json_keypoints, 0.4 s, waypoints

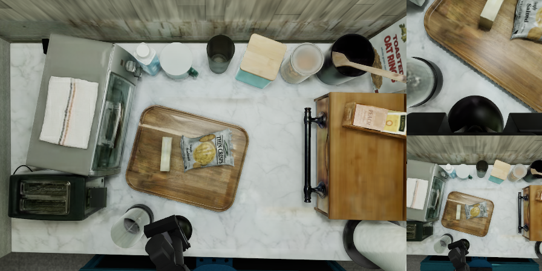R 227 133 96, 42 15 -90, 36 -93 1, 21. Camera 510 38 1059, 4 1 -100, 1 -100 -1
{"arm": {"points": [176.6, 114.7, 204.0, 219.2, 151.8, 96.1, 234.0, 113.7, 96.6]}}

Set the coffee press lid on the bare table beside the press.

{"arm": {"points": [179.5, 116.0, 171.5, 230.0, 149.1, 66.6, 239.7, 120.0, 66.6]}}
